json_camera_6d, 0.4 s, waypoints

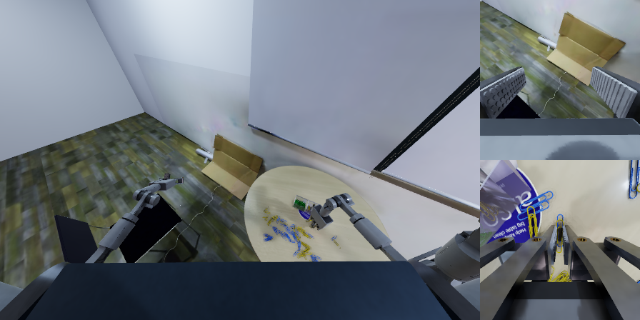R 465 408 841, 17 66 73, 31 67 -67, 8. L -427 126 901, 3 -8 100, 100 -2 -3, 81. Base. Camera 904, -1 -71 -70
{"right": {"position": [0.465, 0.408, 0.841], "rotation": [0.936, -0.342, 0.089, 0.309, 0.672, -0.673], "gripper": 0.008}, "left": {"position": [-0.427, 0.126, 0.901], "rotation": [-0.021, -0.997, -0.075, 0.999, -0.018, -0.031], "gripper": 0.081}, "base": [0.000, 0.000, 0.000]}

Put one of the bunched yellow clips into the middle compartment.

{"right": {"position": [0.463, 0.391, 0.825], "rotation": [0.935, -0.344, 0.088, 0.309, 0.666, -0.679], "gripper": 0.006}, "left": {"position": [-0.428, 0.126, 0.901], "rotation": [-0.019, -0.997, -0.073, 0.999, -0.017, -0.029], "gripper": 0.081}, "base": [0.000, 0.000, 0.000]}
